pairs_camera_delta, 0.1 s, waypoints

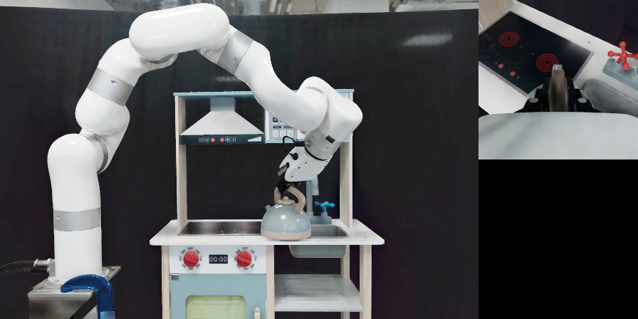R 121 73 1056, -39 62 68, 85 -3 52, 14. Camera 248, -1 -100 -4

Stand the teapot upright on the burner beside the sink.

position x=+0 y=-16 z=+0 rotation rx=+0.0 ry=+0.1 rz=+0.0 grip=-14
